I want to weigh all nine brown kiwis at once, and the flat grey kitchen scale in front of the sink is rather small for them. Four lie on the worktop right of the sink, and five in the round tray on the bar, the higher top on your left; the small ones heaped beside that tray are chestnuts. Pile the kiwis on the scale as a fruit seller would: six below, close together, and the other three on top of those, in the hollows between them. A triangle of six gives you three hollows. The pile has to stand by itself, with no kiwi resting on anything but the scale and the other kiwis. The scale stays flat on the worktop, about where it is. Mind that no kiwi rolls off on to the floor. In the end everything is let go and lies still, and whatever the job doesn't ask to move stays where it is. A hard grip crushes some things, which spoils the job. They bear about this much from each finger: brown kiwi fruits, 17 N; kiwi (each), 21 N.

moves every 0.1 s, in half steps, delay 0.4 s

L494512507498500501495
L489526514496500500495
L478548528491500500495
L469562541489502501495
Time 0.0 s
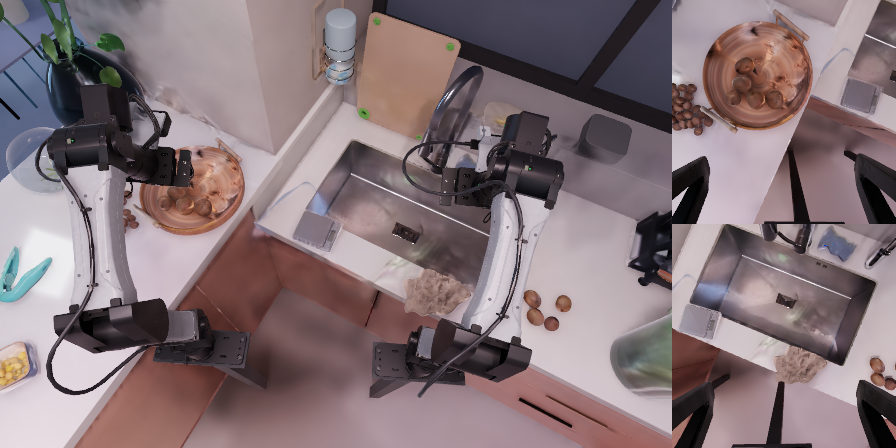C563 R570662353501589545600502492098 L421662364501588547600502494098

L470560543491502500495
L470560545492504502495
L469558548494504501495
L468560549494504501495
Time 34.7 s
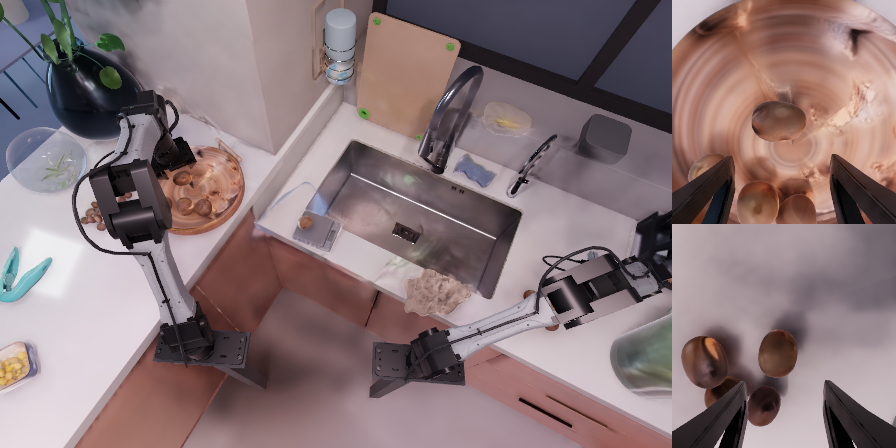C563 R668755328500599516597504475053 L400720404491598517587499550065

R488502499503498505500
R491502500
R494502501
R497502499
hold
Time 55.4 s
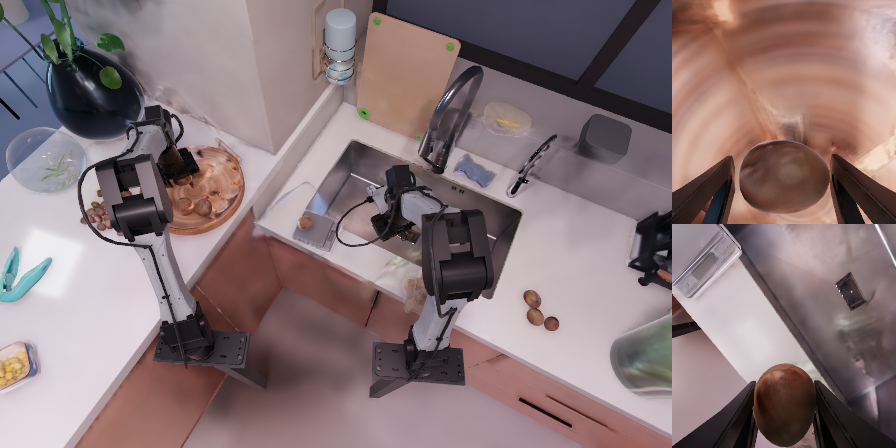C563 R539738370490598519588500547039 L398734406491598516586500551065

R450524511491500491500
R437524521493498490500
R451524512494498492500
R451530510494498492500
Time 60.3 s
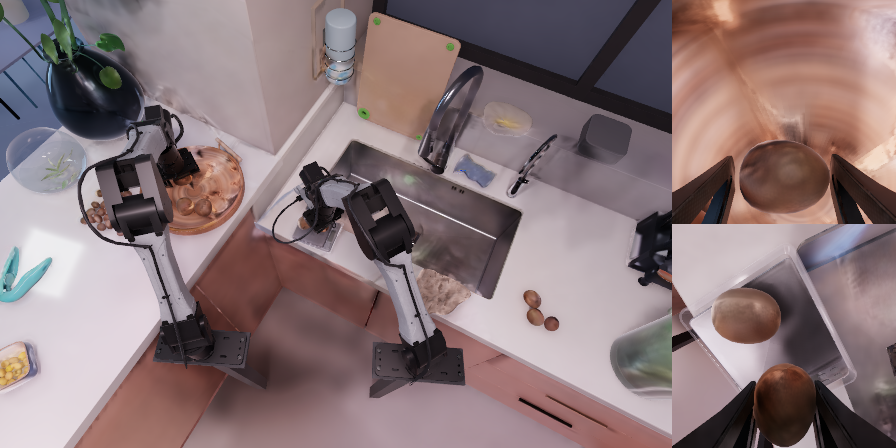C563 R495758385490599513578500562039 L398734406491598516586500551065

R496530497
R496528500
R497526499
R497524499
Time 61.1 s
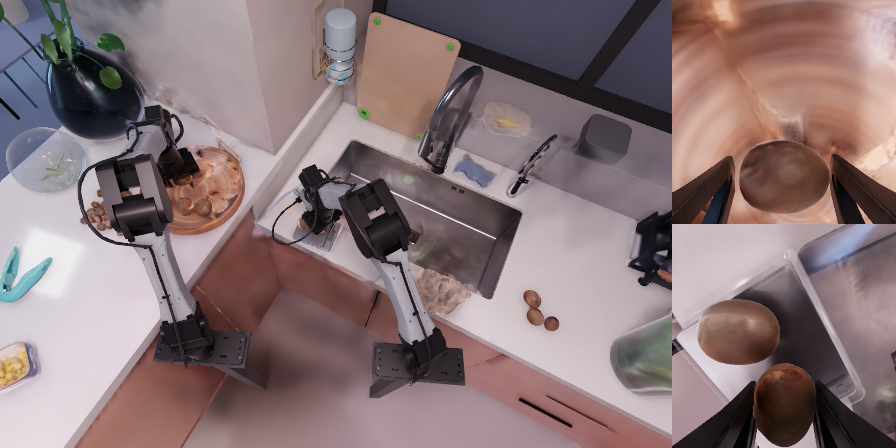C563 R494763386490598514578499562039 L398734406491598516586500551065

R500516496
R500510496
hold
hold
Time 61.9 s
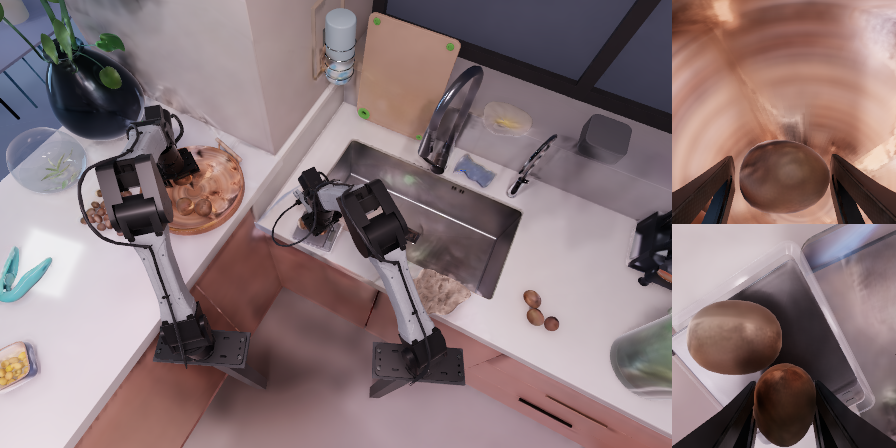C563 R494765386490599514579500562039 L398734406491598516586500551065

R501500497500500500512 L500500500500500500495
R501500497500500500507 L500500500500500500495
R503500496 L500500500500500500495
R502500495 L500500500500500500495
R502500495 L500500500500500500495
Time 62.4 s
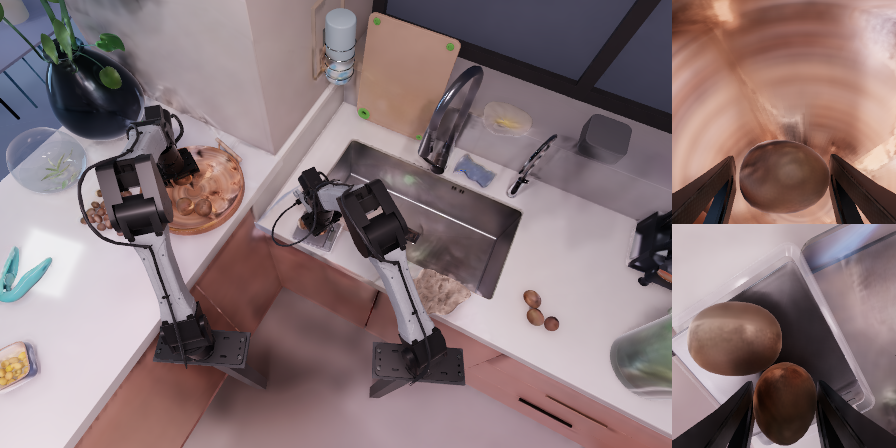C563 R494765386490598514579500562047 L398734406491598516586500551062

R503500496 L500500500500500500495
L500500500500500500495
L500500500500500500495
R501496502 L500500500500500500495
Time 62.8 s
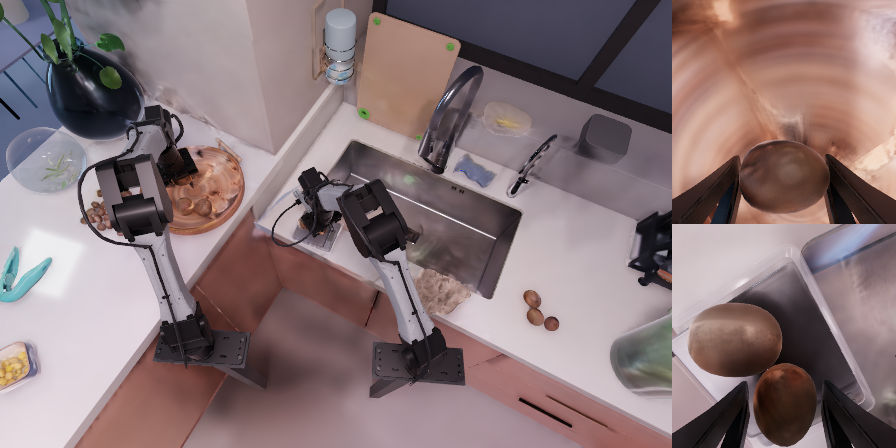C563 R494766386490598514579500562051 L398734406491598516586500551055

R501496502 L500500500500500500495
R499496503 L500500500500500500495
R496482506503500501500 L499488503503500501508
R494470512506500504500 L499478503505500502500
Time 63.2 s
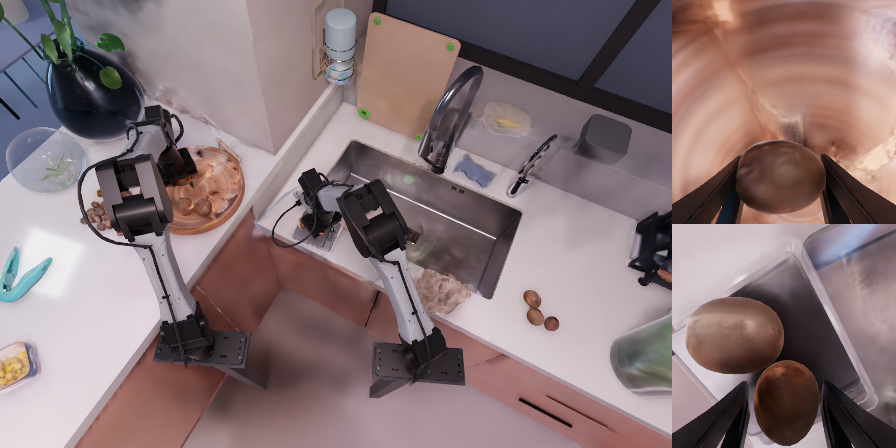C563 R494766385490599513579500562051 L398734406491598516586500551050

R494454512506500504500 L500464504505500502500
R495438509506500504500 L499454503505500502500
R499416507506500504505 L498446501
R504404500504500503505 L499438503
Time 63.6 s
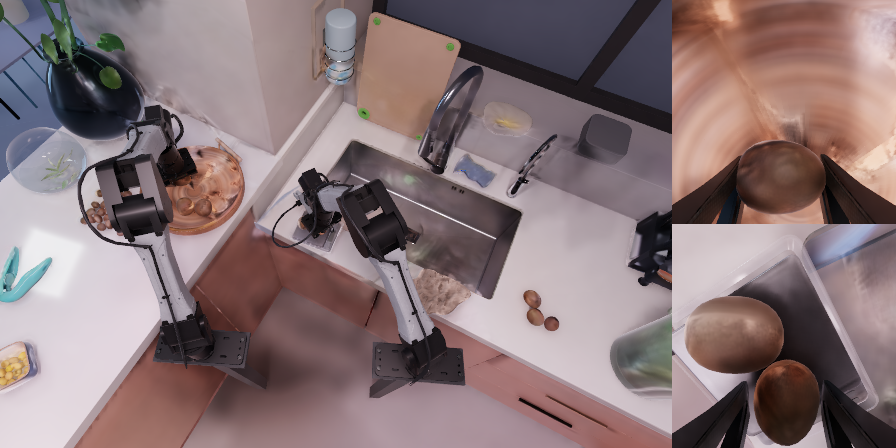C563 R494766385490599513579500562051 L398734406491598516586500551050

R539402484499504498500 L508424503503504501500
R573406472496508497500 L519418498503508501500
R594434460493508494500 L532424489503512501500
R605456466493508494500 L546434485500516500500
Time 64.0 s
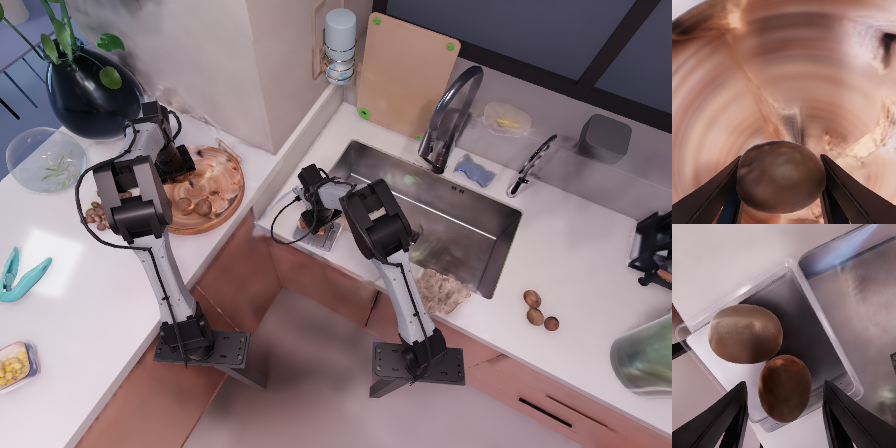C563 R493759387488598516579499562054 L398729406490598517586500551050

R598476469496506495500 L557444484500520500500
R565488474 L543464488497516499500
R560488476497500499500 L549478486497516499500
R564484485502500499500 L558488482497516499500
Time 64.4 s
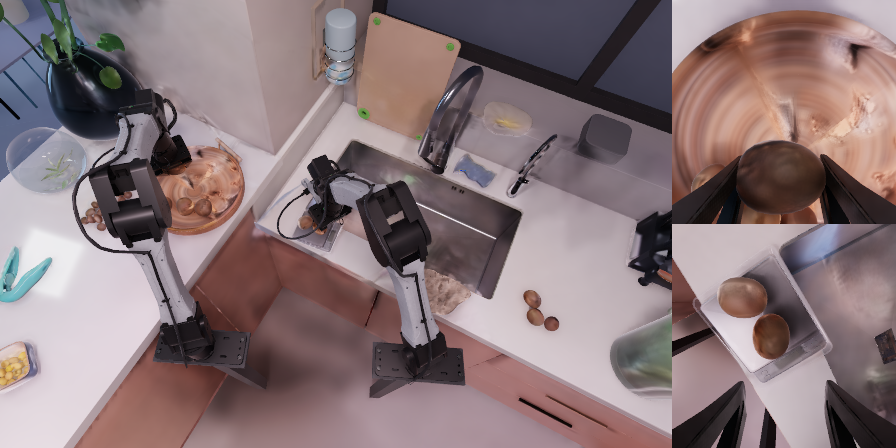C563 R502746383489598516581499558055 L399719406490598519587499549050

R576484479502500499500 L572492479499518498500
R557482490 L558492483500516500500
R557484493503498501500 L558496486502514499500
R560486491503498501500 L556500487502514499500
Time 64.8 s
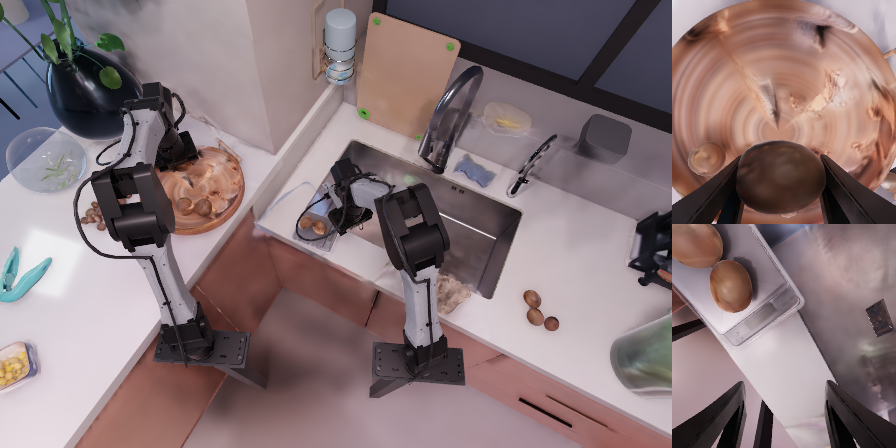C563 R515746377493599513584499554055 L406713404491598519590500543050

R574490478501500502500 L567506482500516500500
R559488485 L556502491502512499500
R557486489504498503500 L554500492504512500500
R557488489504496503500 L556502491504510500500
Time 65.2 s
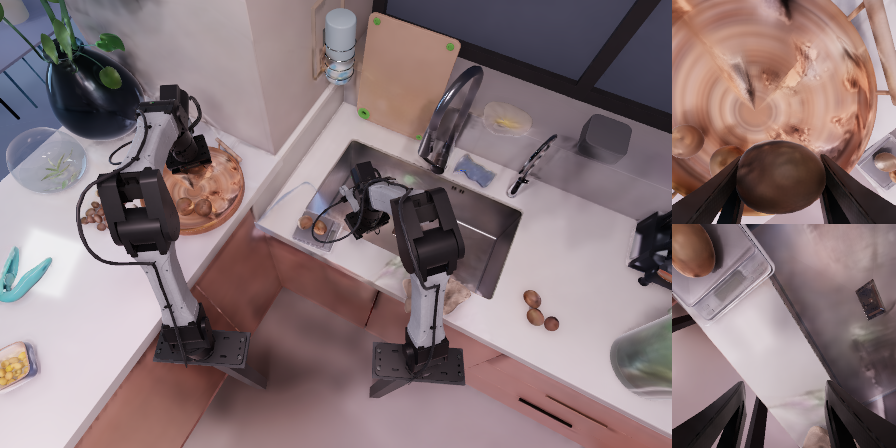C563 R526746374494599512586499551055 L416712400493598519594500535050

R569490478501498502500 L564504485504512498500
R555490485 L554502492504508498500
R555490485 L552502493504508500500
R558490483502496504500 L556504491504508500500
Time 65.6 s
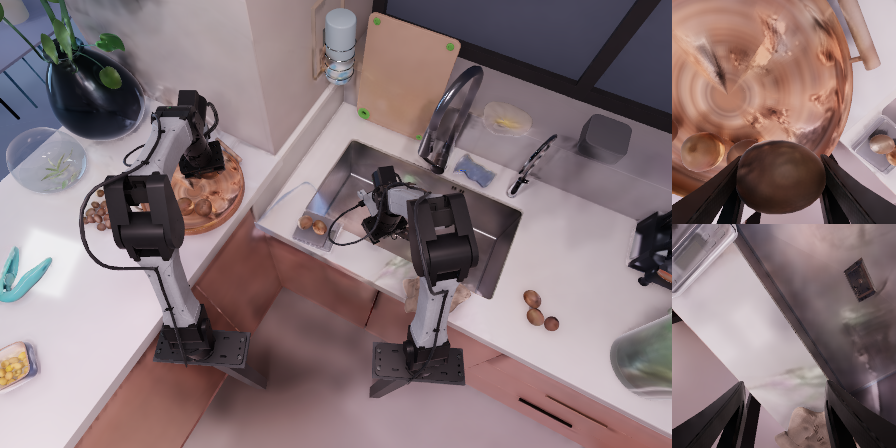C563 R538746370496599511588498548055 L425713397495598518596500528050

R569492474501498502500 L566506484502510499500
R554490483 L553504490503508501500
R554490483502496504500 L549504490503508501500
R558492483502496504500 L552506489503508501500
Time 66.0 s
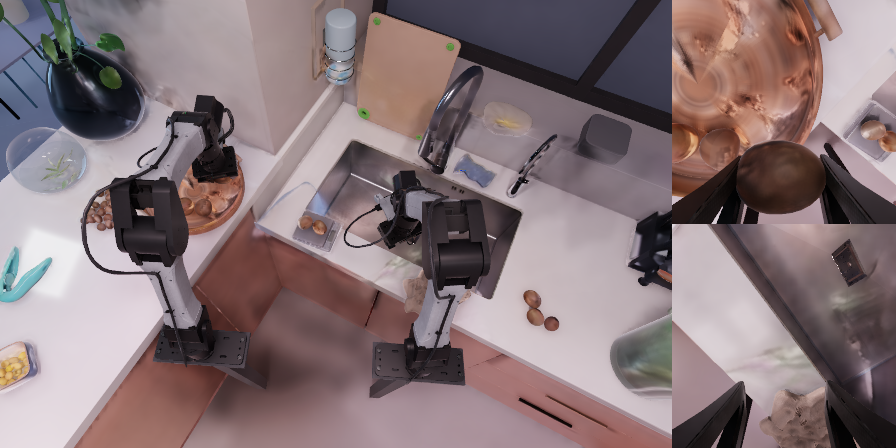C563 R549746367497599510589498546055 L434713394496598519598500521050

R572494475499496503500 L563506483503510501500
R555494481 L552504489503508501500
R551492480499494503500 L549506490503506501500
R555492476499494503500 L550510489503506501500
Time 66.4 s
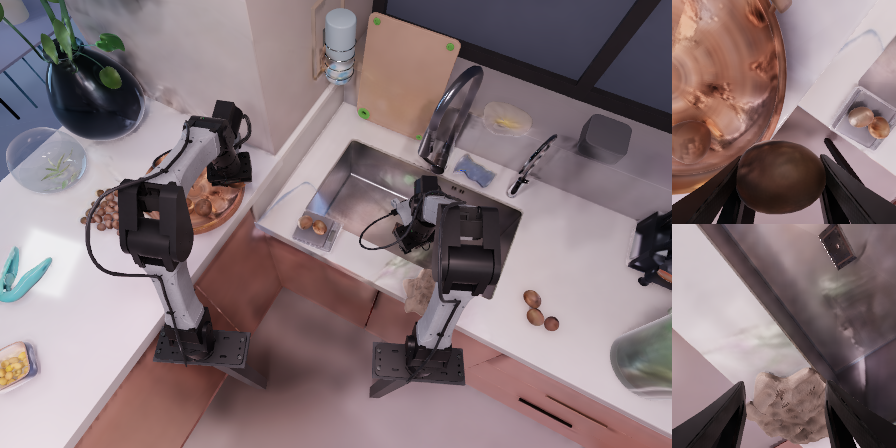C563 R559746363498600509590498543055 L443714391498598519599500514050

R570494469499498503500 L559514485503510501500
R555494472 L549510488503508501500
R552494473497496504500 L548514488504508500500
R553494472497494504500 L547522491504508500500
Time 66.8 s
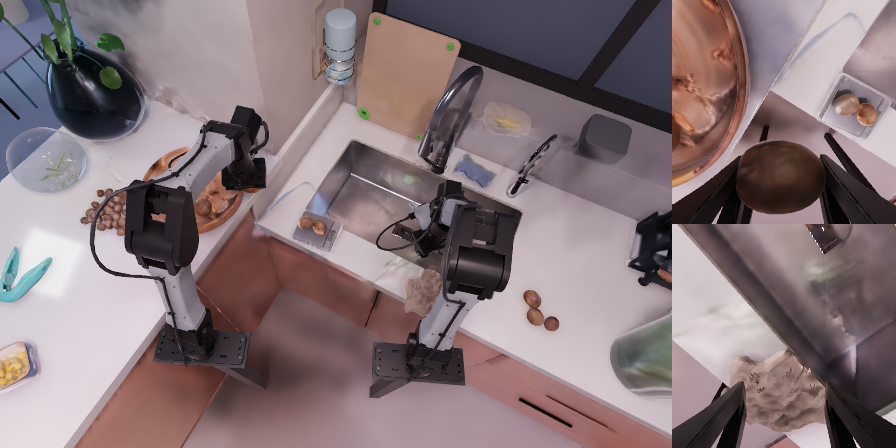C563 R570746360499600509591498540055 L452715388499598519600499507050

R568494470495496504500 L554530488503512501500
R553494477497496504500 L548524493503510501500
R553494481497496504500 L542534496503510501500
R557498480495494504500 L538550495501508502500
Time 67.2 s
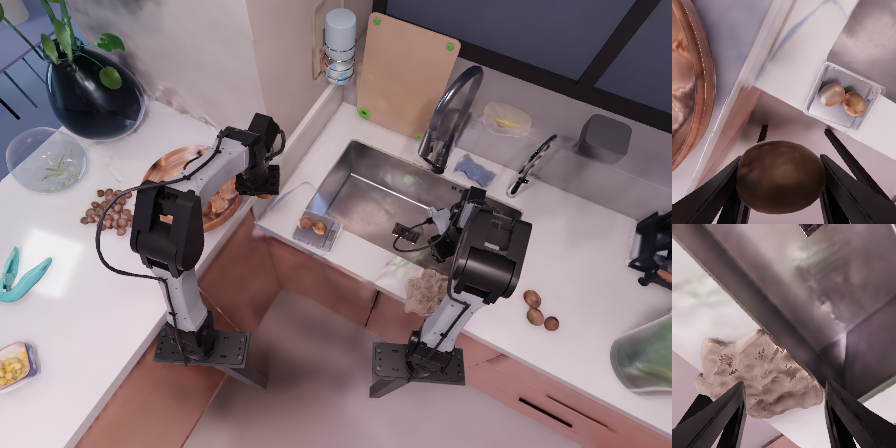C563 R581746356500600508593497537055 L460717385500598518600500501050

R572500475495496504500 L544564490499512503500
R558504477494498505500 L537556494499510503500
R552506475494496505500 L534566497499510503500
R554506474492496506500 L528574498499510503500
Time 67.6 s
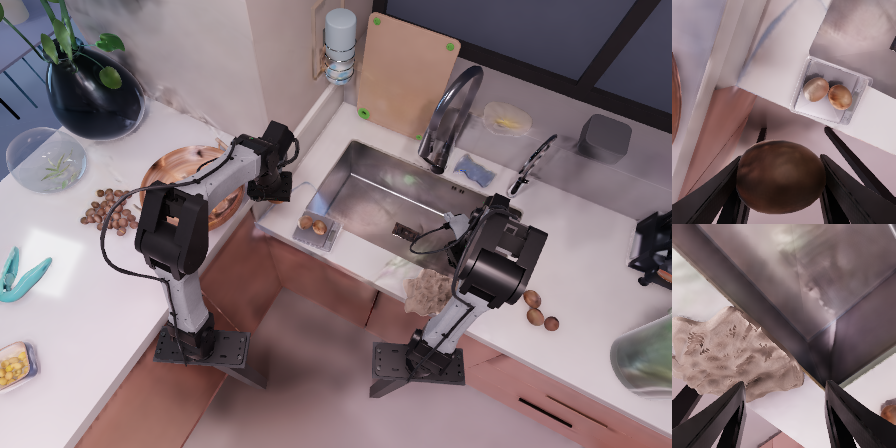C563 R592745352501600508594497535055 L468719383502598520600499493050

R570506471494498505500 L533586495499514503500
R557506475494498505500 L527572496497512504500
R556506473494496505500 L526572499499514503500
R557506471492496506500 L525574501500514500500
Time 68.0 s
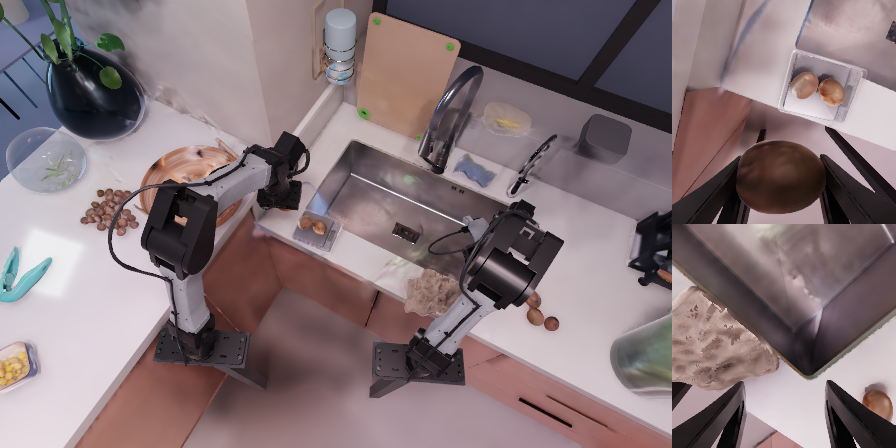C563 R603745349502600507595496532055 L473725381504598520599499488050

R570506467492498506500 L527586496498518501500
R554506470492498506500 L522576494496514502500
R553508468492498506500 L524572495498516501500
R553510468492498506500 L525570497500516500500
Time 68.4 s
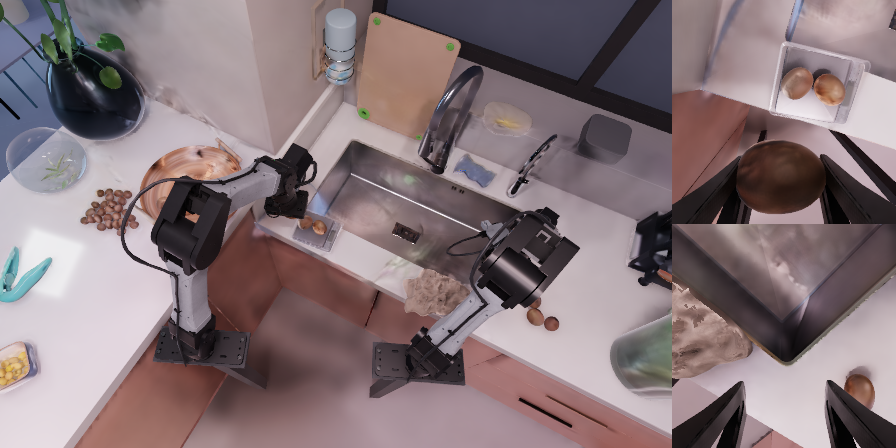C563 R614746346502600506596496529055 L477733380504598520598499483050

R566512466492498506500 L526578494500516500500
R552512469492498506500 L521570492496514502500
R549516468492498506500 L516560492496512502500
R542520471491498509500 L514548496497510499500
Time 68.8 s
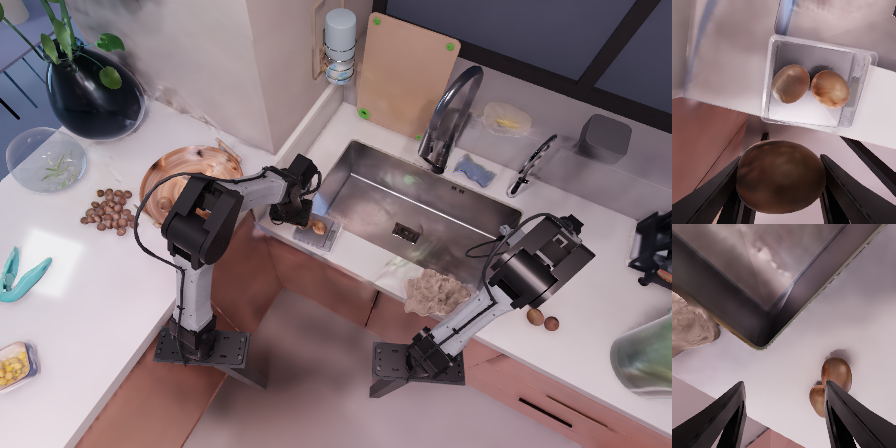C563 R625746342503600505596495526055 L479742379505598519597500477050

R543522475493498508500 L514544496497510499500
R541522474493498508500 L511546490496510500500
R529518473493498508500 L509546487495508503500
R518520478495498509500 L507540486495506503500
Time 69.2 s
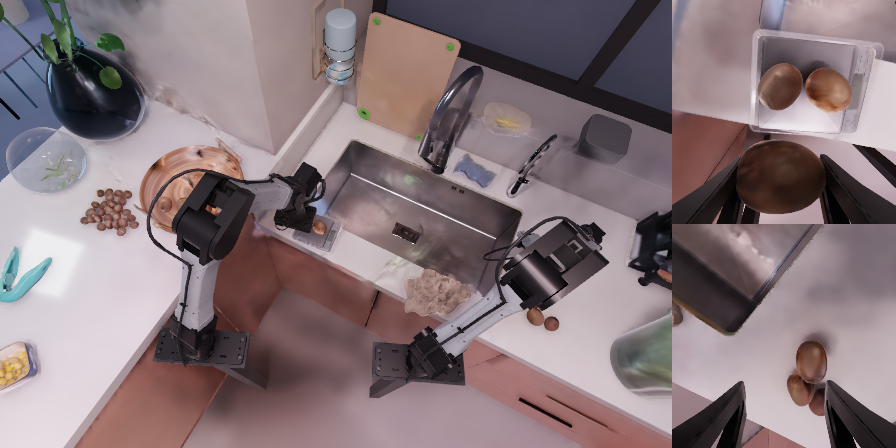C563 R636747338504600503597495524055 L481749379505598519596500472050

R508524485495498509500 L507536486495506503500
R503526488495498509500 L503532488495504503500
R504526489495498509500 L501532488495504503500
R506524488496498506500 L500532487495504503500
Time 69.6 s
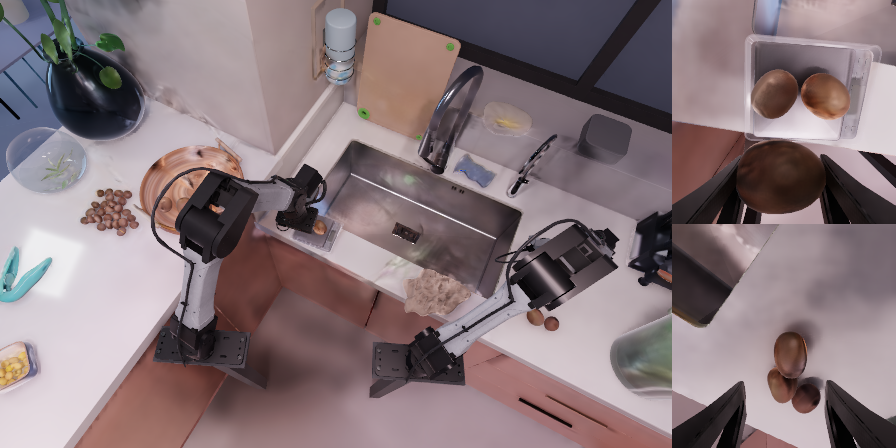C563 R644749336505600502597495522055 L482751380507598520595500470050

R510524489496498506500 L500532487495504503500
R509524487496498506500 L500528487495504503500
R506520490496498506500 L503516492
R502516490498496505500 L504504498
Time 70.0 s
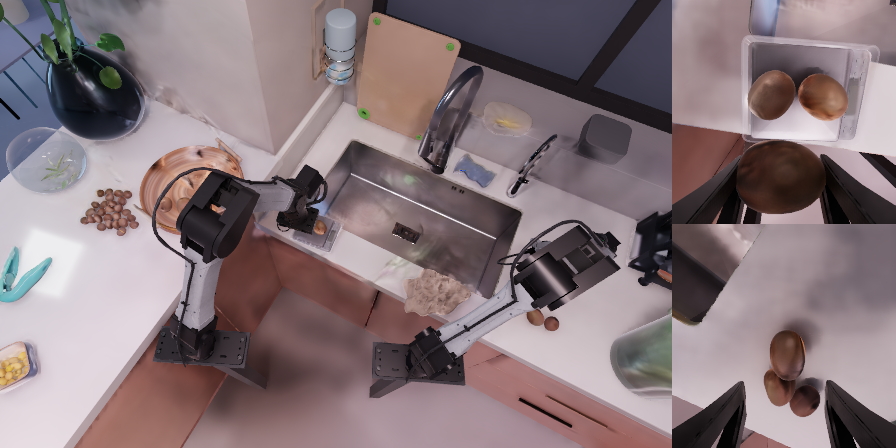C563 R645751335503600501598496522055 L483752380507598520595499469050

R499510494498496505500 L504498503
R499510494498496505500
R499510494
R499510494
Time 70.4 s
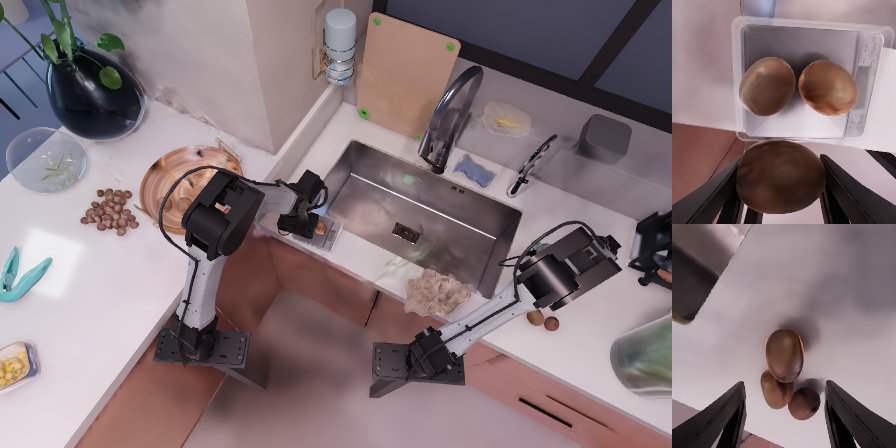C563 R646754334503600500598497521055 L483756378506598517595500468050

R499508494
R496506495
R495502498
R496500500
